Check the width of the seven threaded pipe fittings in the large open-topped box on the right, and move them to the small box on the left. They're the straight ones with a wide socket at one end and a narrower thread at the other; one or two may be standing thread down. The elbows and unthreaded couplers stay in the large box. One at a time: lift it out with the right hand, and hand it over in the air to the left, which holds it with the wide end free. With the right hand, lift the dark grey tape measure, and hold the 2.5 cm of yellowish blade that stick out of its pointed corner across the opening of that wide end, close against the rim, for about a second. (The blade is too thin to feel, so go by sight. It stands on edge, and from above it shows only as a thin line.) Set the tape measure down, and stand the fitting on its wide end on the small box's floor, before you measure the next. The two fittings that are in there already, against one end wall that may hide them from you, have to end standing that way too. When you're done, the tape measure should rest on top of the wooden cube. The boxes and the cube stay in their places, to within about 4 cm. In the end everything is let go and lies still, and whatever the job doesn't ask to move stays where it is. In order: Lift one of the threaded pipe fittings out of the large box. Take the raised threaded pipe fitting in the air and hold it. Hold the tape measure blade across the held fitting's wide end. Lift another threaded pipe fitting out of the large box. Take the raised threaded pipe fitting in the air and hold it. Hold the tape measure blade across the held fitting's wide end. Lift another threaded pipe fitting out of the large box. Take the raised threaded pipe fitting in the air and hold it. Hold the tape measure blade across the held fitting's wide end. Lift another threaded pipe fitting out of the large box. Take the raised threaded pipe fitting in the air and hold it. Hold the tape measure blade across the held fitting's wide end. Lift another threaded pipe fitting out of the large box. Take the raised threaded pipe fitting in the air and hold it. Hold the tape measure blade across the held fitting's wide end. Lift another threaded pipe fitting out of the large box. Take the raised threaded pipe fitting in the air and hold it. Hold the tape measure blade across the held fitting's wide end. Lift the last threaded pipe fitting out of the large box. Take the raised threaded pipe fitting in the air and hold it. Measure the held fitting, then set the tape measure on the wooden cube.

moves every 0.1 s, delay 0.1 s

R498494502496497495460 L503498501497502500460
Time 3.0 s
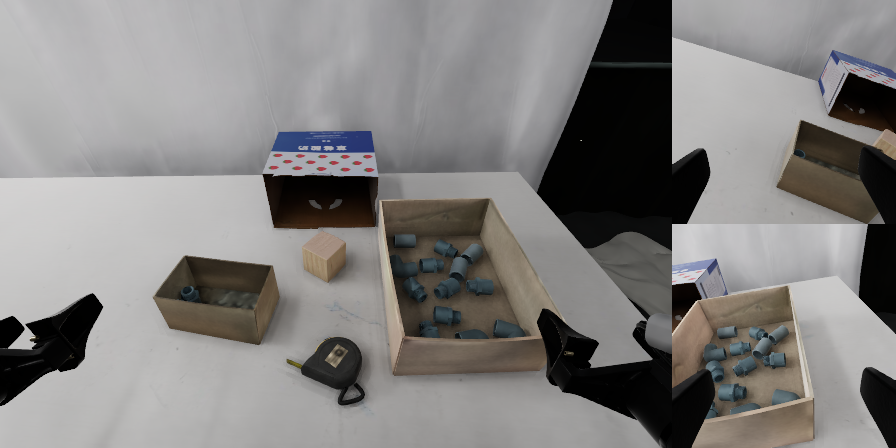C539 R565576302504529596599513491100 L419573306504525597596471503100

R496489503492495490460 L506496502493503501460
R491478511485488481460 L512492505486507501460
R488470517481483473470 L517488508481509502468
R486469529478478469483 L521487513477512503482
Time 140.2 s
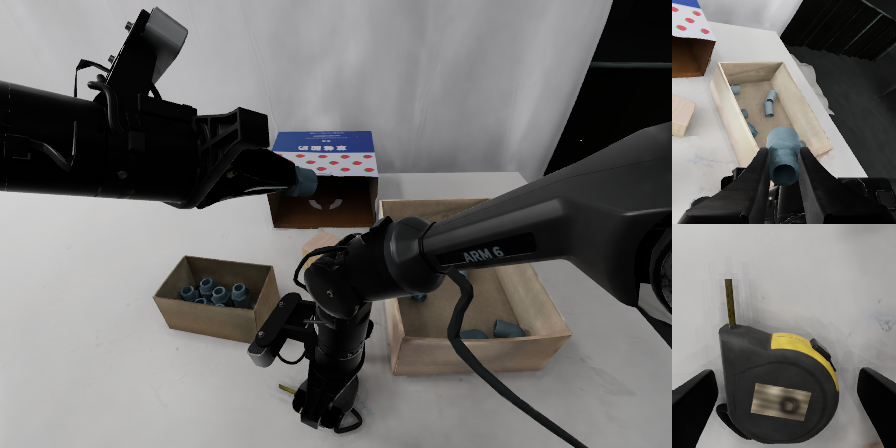C539 R496613303495600505539497592096 L486536315569548554572447454018

R499499500499502500460
R499499500499501500460
R500499501500501500460
R500499501500501500460
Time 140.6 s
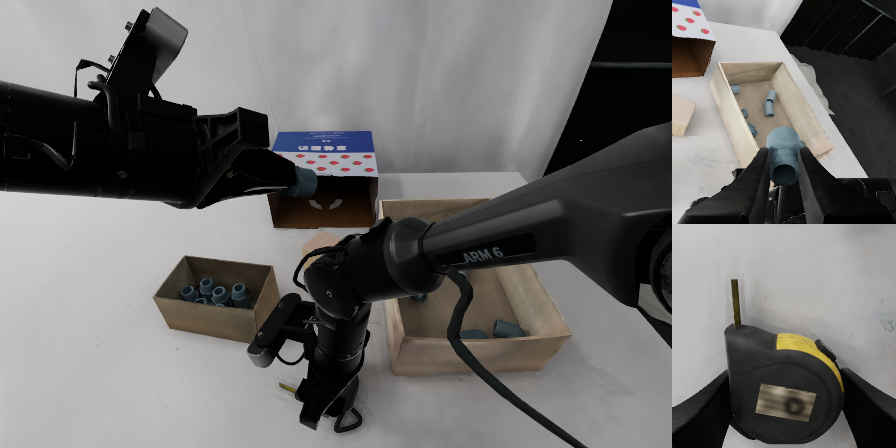C539 R496613303495600505539498592067 L486536315569548554572447454018

R500500501500501500460
R501489500
R502478500500502501490
R511459498502508509490
R518441496504513516490
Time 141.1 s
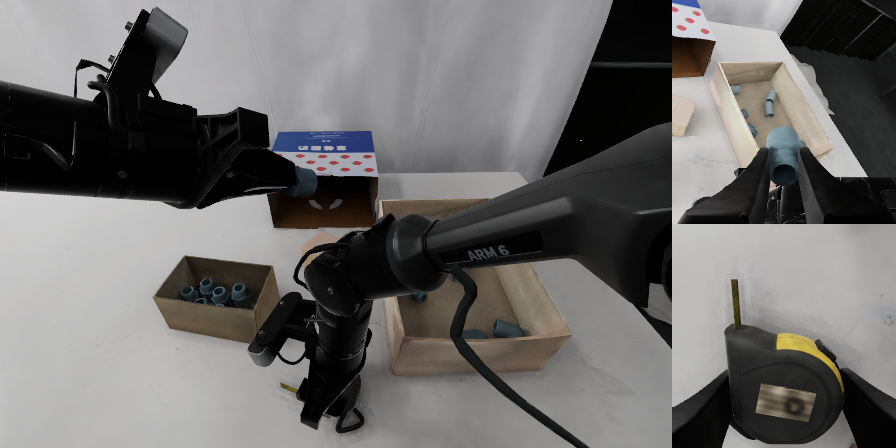C539 R497610302495600504541498591068 L486536315569548554572447454018

R524431496504519523490
R526428497503522527490
R521425504500523531490
R515423509499523533490
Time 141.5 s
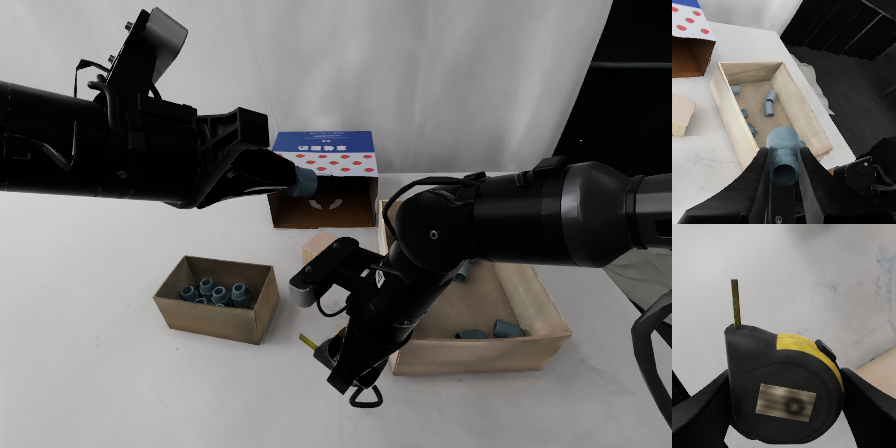C539 R504589302472595511560508580068 L486536315569548554572447454018

R505424517499520533490
R498425522499518532490
R489432522499514528490
R484437519499511524490
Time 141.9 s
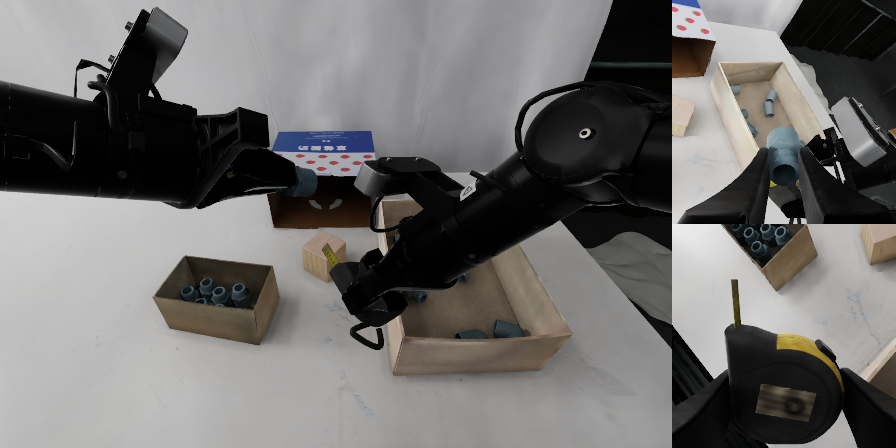C539 R506566308445581519571534562068 L486536315569548554572447454018

R482453507500506516490
R482467497501503509490
R488480494501502505490
R493486496502501503490
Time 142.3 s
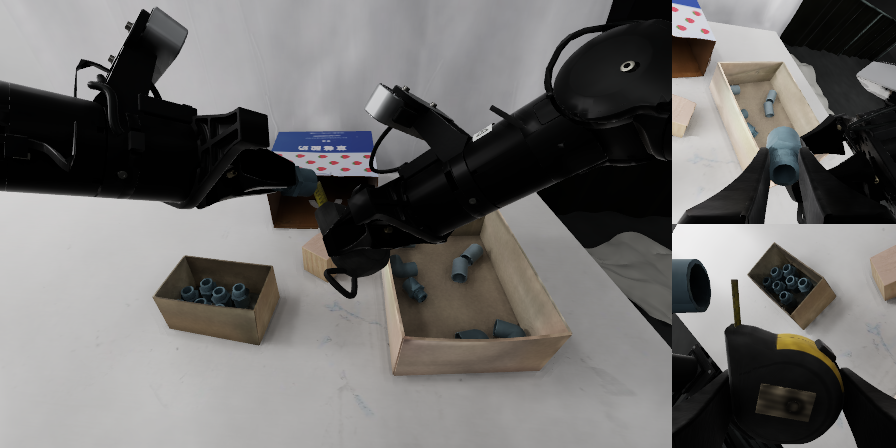C539 R501555310434572521569547555068 L486536315569548554572447454018

R497488501504501502490
R498489503504500502490
R498488503505500502490
R498488503505500502490
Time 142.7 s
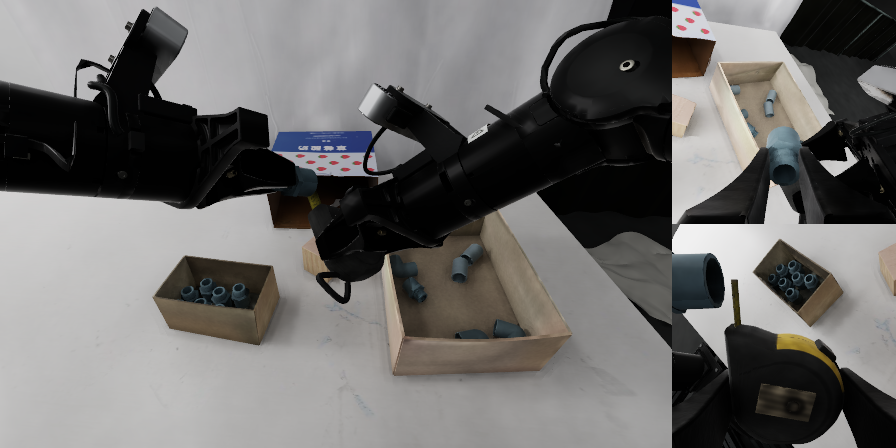C539 R500554309434572521569548554068 L486536315569548554572447454018

R499490503504500502490
R499493502503500501490
R499496501
R499498501
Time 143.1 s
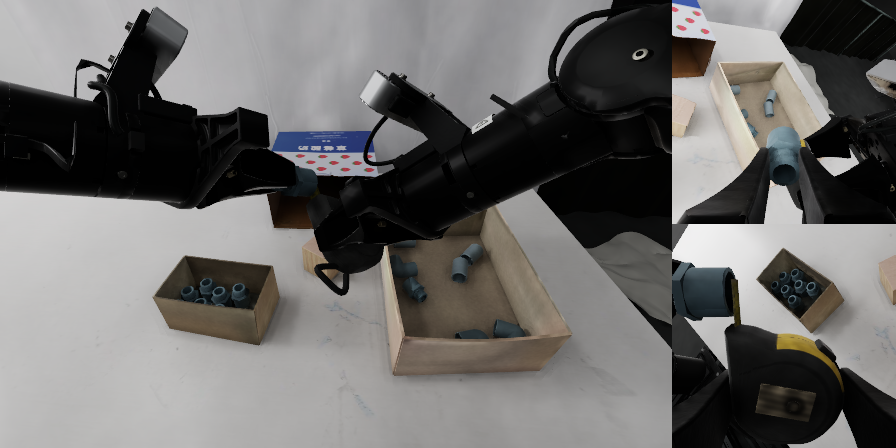C539 R500552310433571523569547556068 L486536315569548554572447454018

hold
hold
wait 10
R508507504500500499490
R515515509500499498490
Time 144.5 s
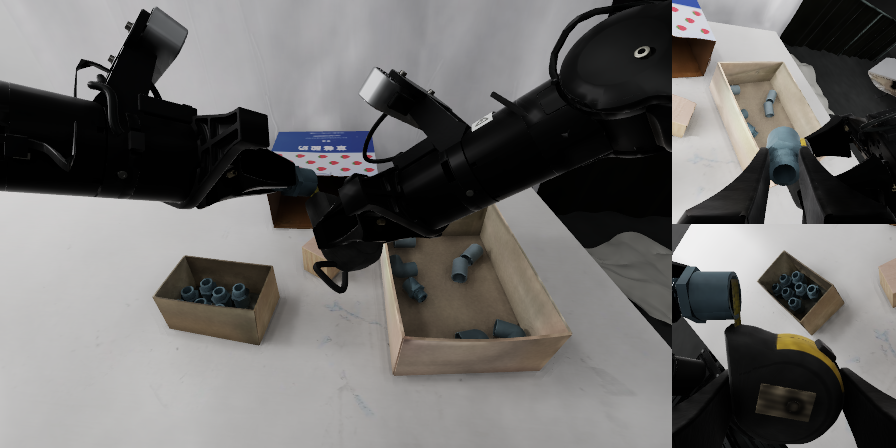C539 R500551310433571524569546556068 L486536315569548554572447454018

R520536497502494488490
R521556482501489480490
R516572473501484472490
R512578473502480468490
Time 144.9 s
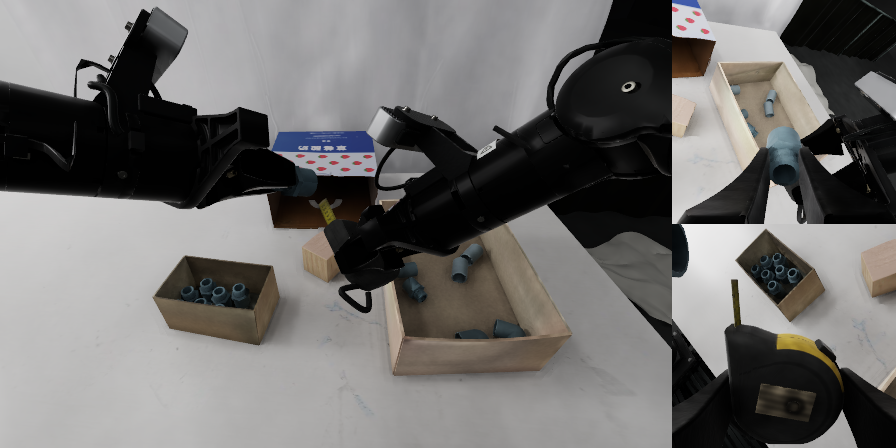C539 R505562309441578522570535563068 L486536315569548554572447454018

R502580479502478467490
R495582485500477466490
R486579492499478468490
R479576498498478470490
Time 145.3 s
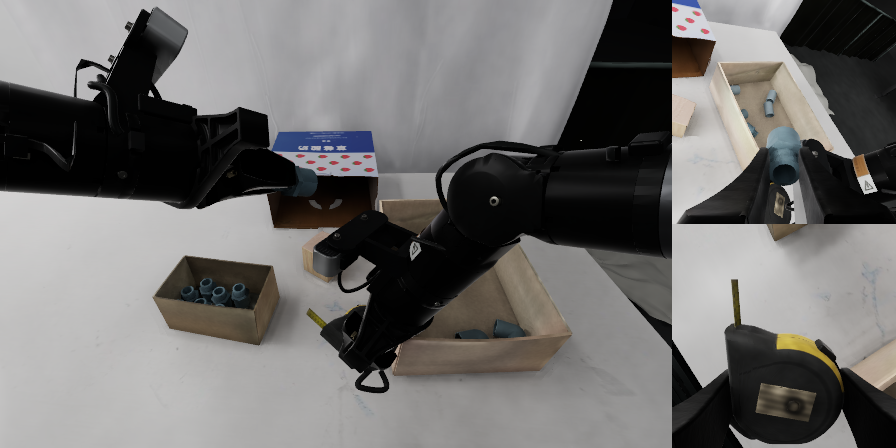C539 R505587302469594511557509582068 L486536315569548554572447454018

R479564503498482477490
R483555505498487483490
R492541502499493490490
R499532500499497494490
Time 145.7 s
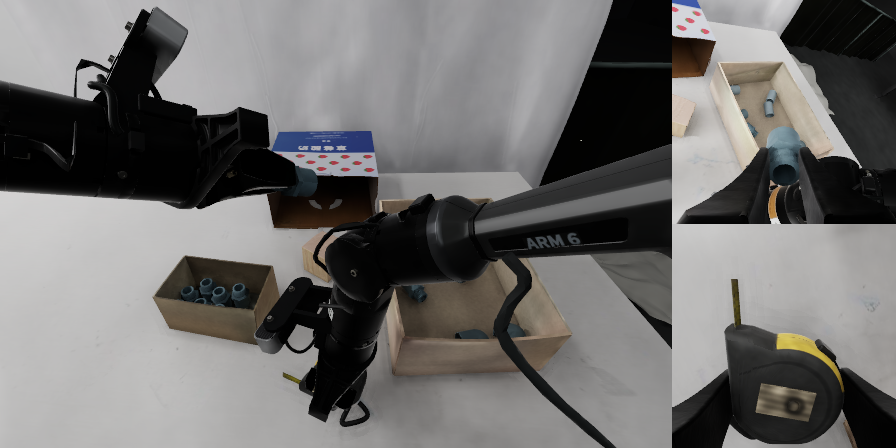C539 R497607302491599505539499592068 L486536315569548554572447454018

R503519499499500496490
R505511499
R506506498499500497524 L496507503498500503490
R506505498499500498524 L492514506495500506490
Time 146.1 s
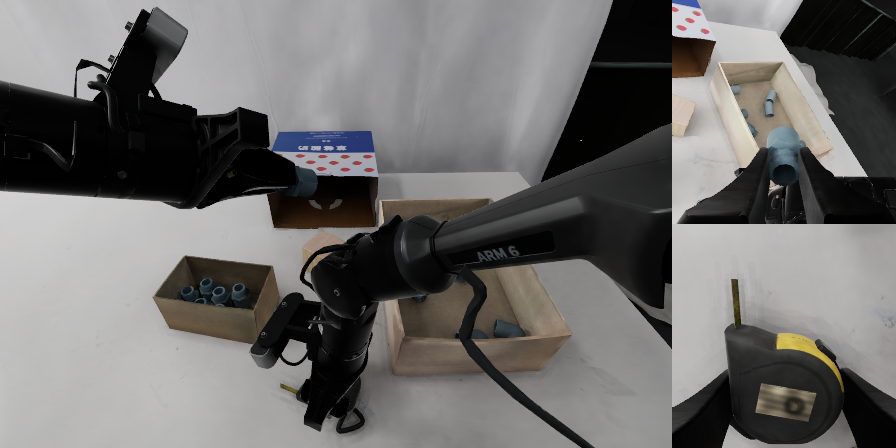C539 R496612302493600505538498593069 L486536315569548554572447455018

R507491499499501498519 L485528512490499512490
R509478499 L481541516485499517490
R518456509498506500460 L477553519480499521490
R529442518498511502460 L474558520478499524490
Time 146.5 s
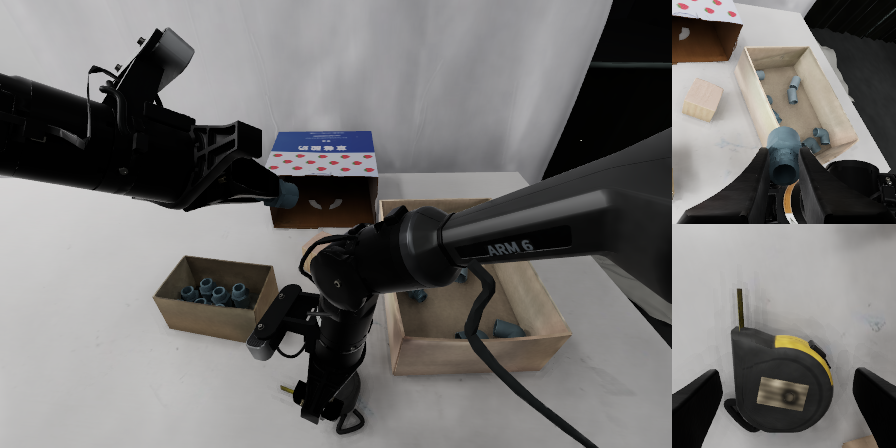C539 R495607304491599506538498592083 L480544319561561550579453461018

R540441532496517505460 L473559520477499524490
R545446541495520507475 L471559521478498525490
R550459547493523509488 L469559521479498525490
R552468550493524511500 L468558521479498526490
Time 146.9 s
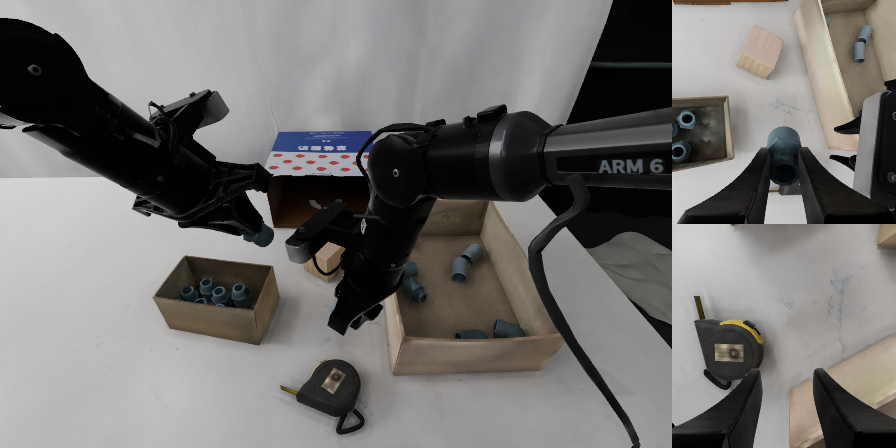C539 R506587318484598509556502583033 L471562326541585534591467473018

R553484553491525513500 L468558520479497525490
R552497555490525515500 L469558519478497525490
R546524550487523513500 L478559508480497522490
R540544544485520511500 L487558497481498518490
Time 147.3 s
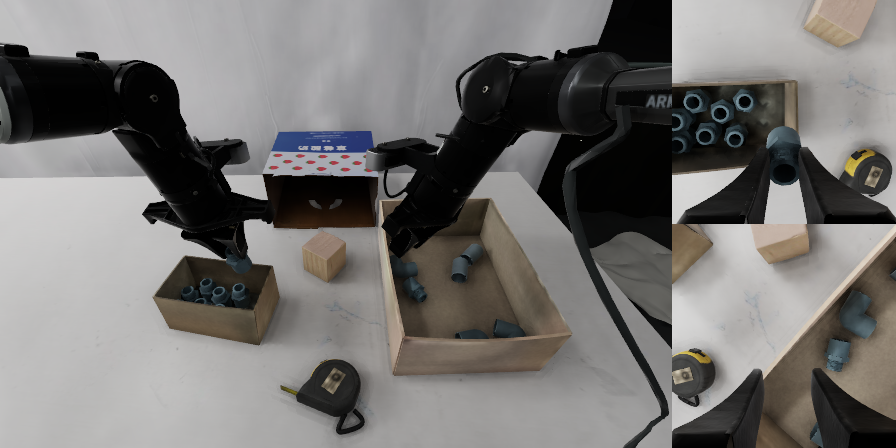C539 R523580339471595511577516561032 L462580334514598514597488480018

R523551524484512506500 L495547490485498512490
R510549509485506502500 L501536487489499507490
R502531500490502500500 L502521489493500504490
R499516497495500500500 L500513492495500503490
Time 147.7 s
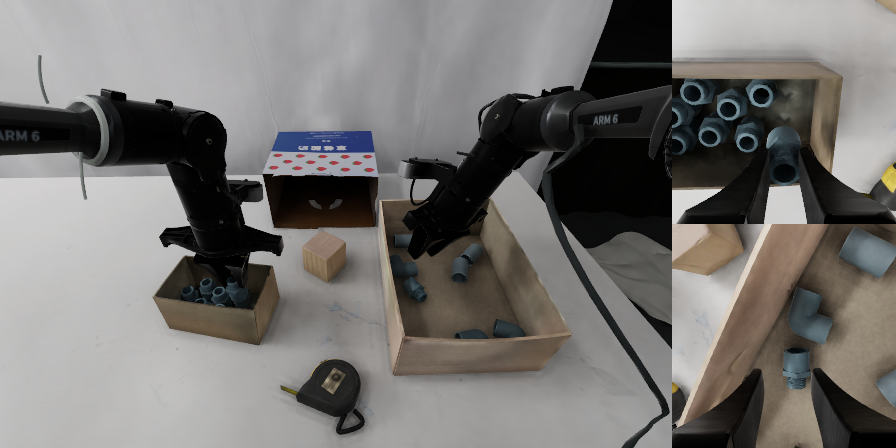C539 R531595348467594502584528546032 L460593333503600501599498484018

R499506496497500501500 L498509493496500502490
R499504496 L498508494497500502490
R499504495 L498508494497500502490
R499504495 L498508494497500502490
R499504495 L498507494497500502490
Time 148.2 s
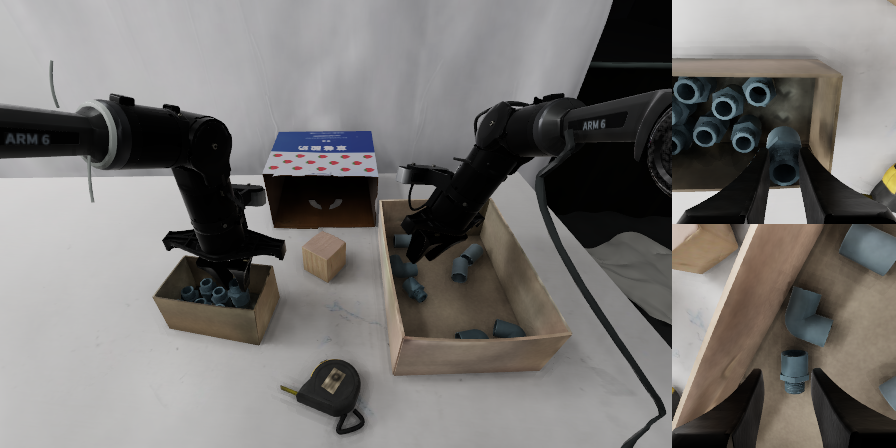C539 R531596348467594500584529546032 L460595332502600500599498484018

R500504496 L498505495
R500504496 L499502497
R501503497 L499501498
R501502498
